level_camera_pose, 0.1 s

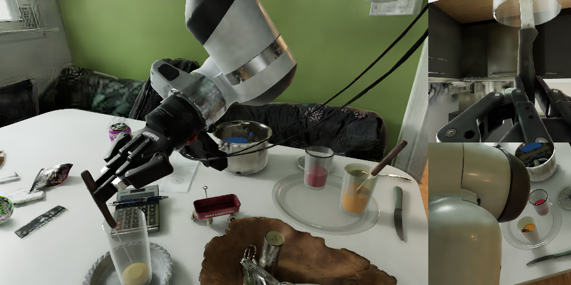R -163 219 320, -67 43 -60, 66 -1 -75, 19. Camera 428, -1 43 90, 100 3 0
R459555330433543440566499425019

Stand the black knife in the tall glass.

R459559331433545441566500425000
